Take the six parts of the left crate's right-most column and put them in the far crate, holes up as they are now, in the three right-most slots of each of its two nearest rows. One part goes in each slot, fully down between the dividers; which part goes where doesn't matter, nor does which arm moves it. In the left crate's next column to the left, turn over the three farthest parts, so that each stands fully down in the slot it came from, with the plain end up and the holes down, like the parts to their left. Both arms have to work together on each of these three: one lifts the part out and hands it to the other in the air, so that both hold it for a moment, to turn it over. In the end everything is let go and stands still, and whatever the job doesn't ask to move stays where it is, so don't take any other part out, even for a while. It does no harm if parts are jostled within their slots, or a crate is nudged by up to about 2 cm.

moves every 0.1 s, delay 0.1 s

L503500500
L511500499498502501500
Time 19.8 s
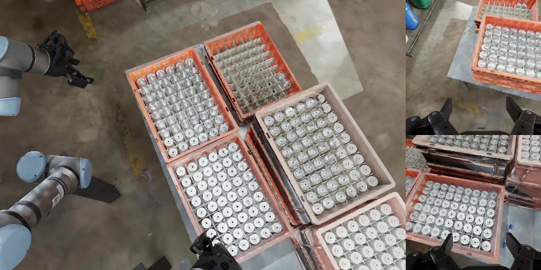C572 R516713236539585535564502423088 L402715375537587531563501422087

L523501497495504502500
L539503494493507504500
L556505490490510506500
L573509484489512508500
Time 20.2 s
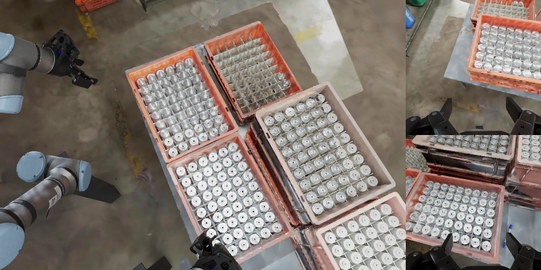C572 R516713236539585535564502423088 L406716375537589527560499420087

L588514476489514510500
L602520465489516513500
L611526453491516514500
L616531441493517515500
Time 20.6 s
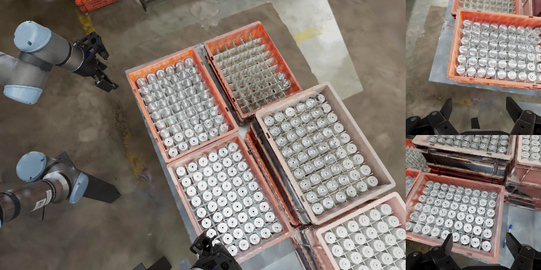C572 R516713236539585535564502423088 L426718370532594514551495414087

L590525451495513512500
L588528443497512512500
L583529438499511511500
L579531433500511511500
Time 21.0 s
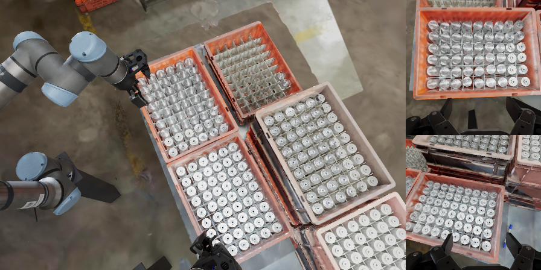C572 R516713236539585535564502423088 L450725357522597506541496409087

L570529435501510510500
L554524447501508507500
L536516464501505505500
L521510478500503503500
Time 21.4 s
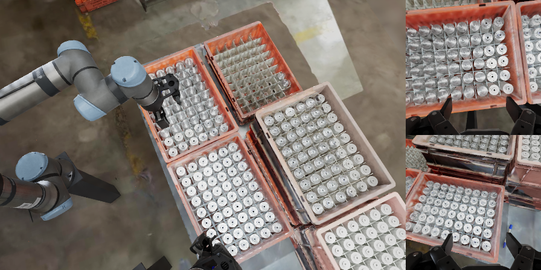C572 R516713236539585535564502423088 L467732342515599504533499406087

L511505489
L506502495
L503501498
hold
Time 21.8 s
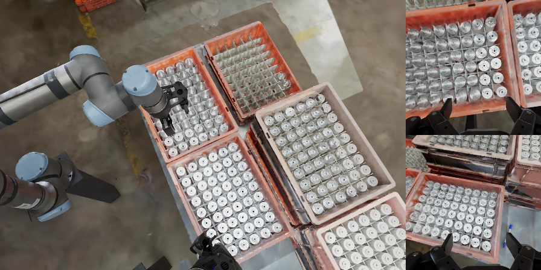C572 R516713236539585535564502423088 L471734338513599504532500405087

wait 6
L505502500500502499500
L521506502500508497500
L544514505499517495500
L569522507499526492500
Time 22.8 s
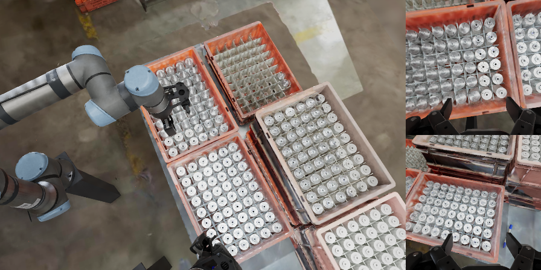C572 R516713236539585535564502423088 L473734339513599504529500404087

L590532509498534490500
L605540509499540487500
L610546509499543486500
L606548507500542485500
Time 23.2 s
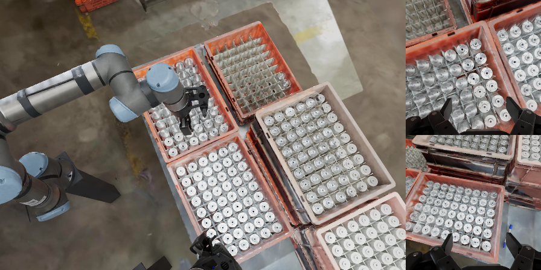C572 R516713236539585535564502423088 L492741341521598498504497400087

L592545505501538486500
L571536503501529489500
L546525502501519492500
L527515501501511495500
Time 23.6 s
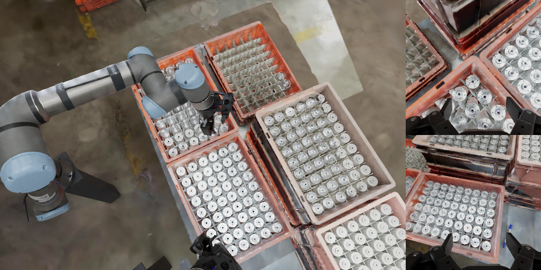C572 R516713236539585535564502423088 L515752342530595490473498404087

L514508500501506497500
L507503500500503499500
L504501500
L502500500
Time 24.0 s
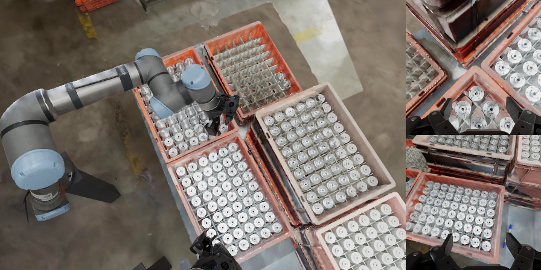C572 R516713236539585535564502423088 L519754342532594488466500406087

hold
hold
hold
hold
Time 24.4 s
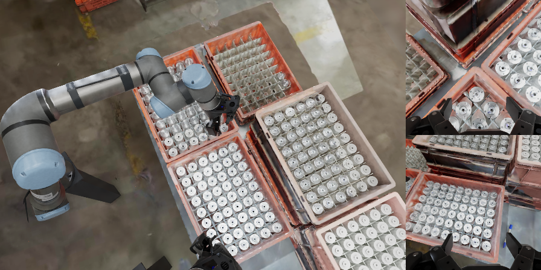C572 R516713236539585535564502423088 L520754342532594488466500406087

L500501500500500500460
L499502500500499500460
L499502500500498500460
L498503501
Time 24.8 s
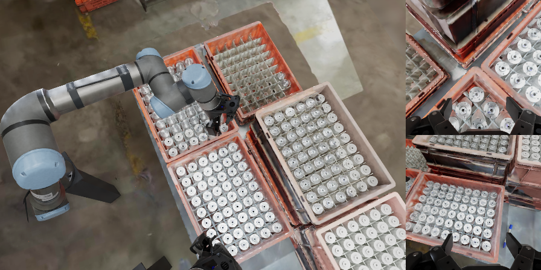C572 R516713236539585535564502423088 L520754342532594488466500406080

L498503501500497500469
L498503501501497500485
L498505501501497499493
L498508500501498499493
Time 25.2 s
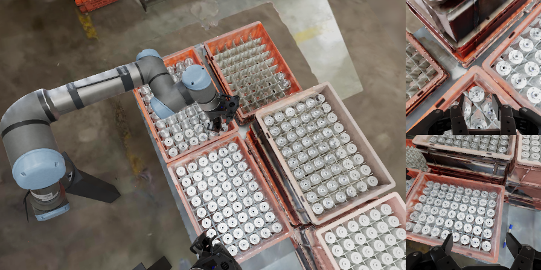C572 R516713236539585535564502423088 L520756342532594488467499405044

L499511500
L499509500
L501509499
L502509499
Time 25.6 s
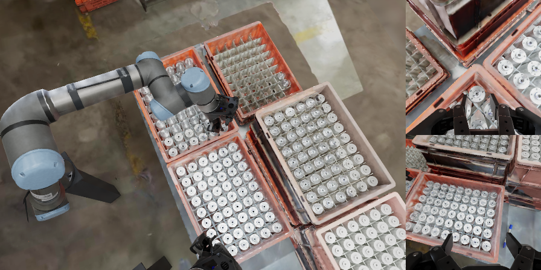C572 R516713236539585535564502423088 L519758343532594489469500405041

L503510499
L504512499
L503510499
L502510500
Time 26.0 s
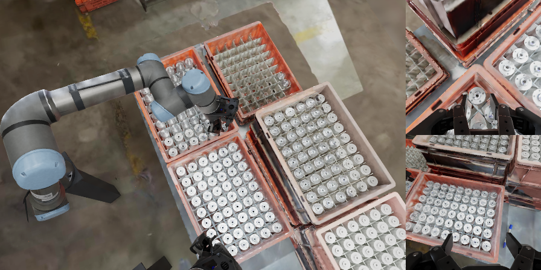C572 R516713236539585535564502423088 L520760342533594489469500405041

L501509500
L501510500
L500510500
L500509500
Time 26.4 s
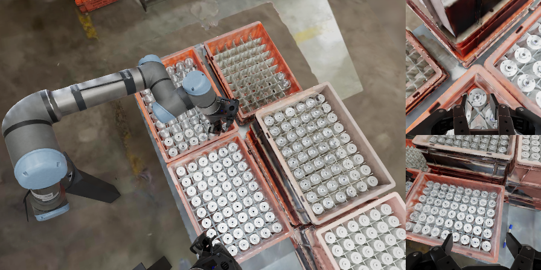C572 R516713236539585535564502423088 L521762342533594489469500405041

L500508500
L500507500
L500507500
L500507500
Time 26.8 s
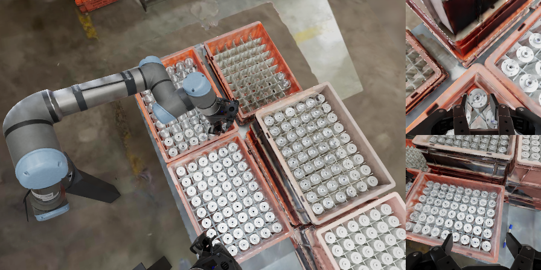C572 R516713236539585535564502423088 L521764342533594489469500405041

L499506500
L499506500
L499506500
L500505500
